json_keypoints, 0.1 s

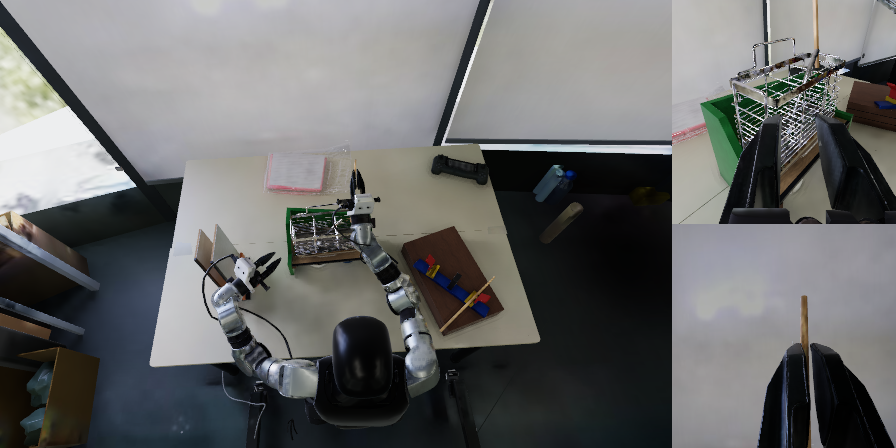R 479 -10 402, 88 6 46, 10 -99 -6, 4. L 317 215 248, 68 -73 -1, -73 -68 2, 21. Camera -99 42 1175, 49 0 -87, -3 -100 -2
{"right": {"points": [373.5, -17.4, 345.7, 478.2, 2.2, 402.3, 480.7, -21.7, 400.7]}, "left": {"points": [235.3, 303.0, 249.2, 302.3, 201.4, 248.5, 332.2, 229.3, 247.8]}}

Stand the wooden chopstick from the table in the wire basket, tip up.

{"right": {"points": [364.1, -13.5, 320.8, 467.6, 4.1, 379.9, 469.7, -15.7, 378.6]}, "left": {"points": [235.3, 303.0, 248.9, 302.0, 201.1, 248.3, 332.4, 229.5, 247.5]}}
